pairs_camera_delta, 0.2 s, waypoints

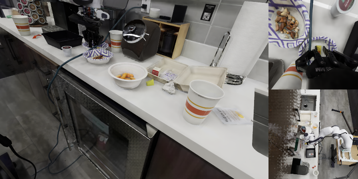R -246 -245 805, -15 80 58, -88 -38 30, 32. Camera 304, 10 -81 -58

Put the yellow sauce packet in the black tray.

position x=+3 y=+4 z=+3 rotation rx=+0.4 ry=-0.6 rz=-1.8 grip=+1
